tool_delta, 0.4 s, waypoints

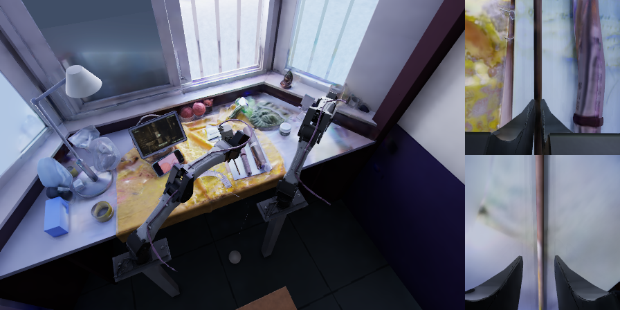R 462 1047 940, 18 95 25, 81 0 -59, 28. L -14 1031 814, -14 61 78, 94 -17 30, 5. Camera 1101, 0 80 60, 100 0 0

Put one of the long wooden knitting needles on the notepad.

R501500500500500500499 L473486520504495505495
